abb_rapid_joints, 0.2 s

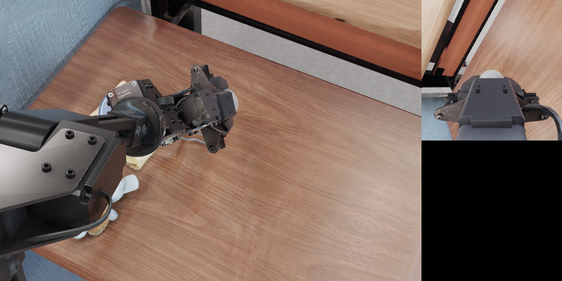R joints 12 14 37 54 -12 12, 381 47 74, 73 -3 -68, -58 -55 -60, 35. Camera 11 -137 633, 48 25 -84, 47 -88 0
MoveAbsJ [11.8,13.7,36.7,54.1,-12.1,12.0], vmax, fine, tool0;
g_MoveTo 35.4;

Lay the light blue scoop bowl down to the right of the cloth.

MoveAbsJ [14.7,13.8,41.2,50.3,-23.1,11.1], vmax, fine, tool0;
g_MoveTo 29.5;
